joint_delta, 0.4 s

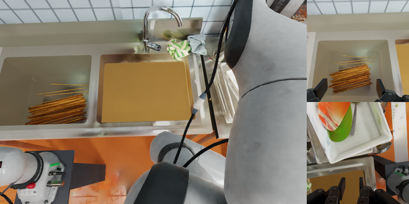R joints -28 -32 -3 -132 -6 96 67, 294 -515 390, -11 -5 -99, -99 11 11, 30. L joints 3 -63 8 -160 4 123 7, 345 362 389, 45 0 -89, -1 -100 -1, 90. Camera -11 -193 882, 35 -1 -94, -2 -100 0

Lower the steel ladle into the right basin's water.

R464597448423475679485501
